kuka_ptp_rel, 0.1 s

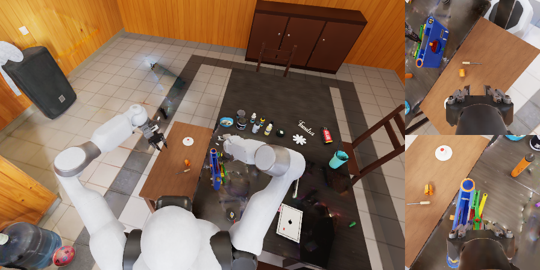R joints -97 -72 42 103 154 -32 0, 513 -203 122, 25 7 -97, 28 -96 0, 23. L joints -56 -52 90 -73 -28 -39 70, 560 149 193, -2 -32 -95, -41 87 -28, 35. Camera -119 -62 1162, 63 -1 -77, 1 -100 2

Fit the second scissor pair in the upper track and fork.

R: PTP_REL {A1 0.08, A2 0.03, A3 0.02, A4 0.01, A5 -0.05, A6 0.01, A7 0.03}
R: GRIP(35.2)
L: GRIP(36.3)
